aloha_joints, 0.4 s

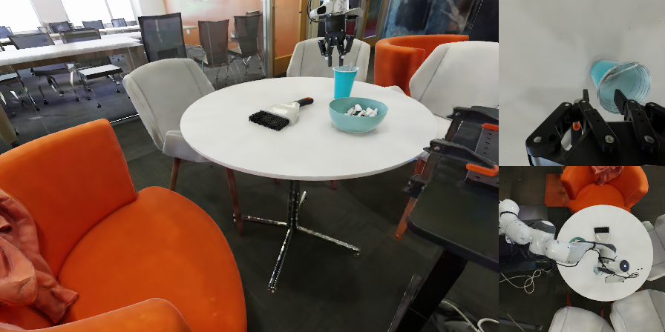R joints -42 65 26 -56 -29 107 -106, 646 -361 134, -15 2 -99, -99 3 15, 44. Camera 186 618 359, 59 -58 -56, -73 -68 -6
[-0.741, 1.138, 0.454, -0.976, -0.505, 1.872, -1.858, 0.49]

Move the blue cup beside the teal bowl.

[-0.740, 1.172, 0.442, -0.973, -0.511, 1.914, -1.858, 0.50]
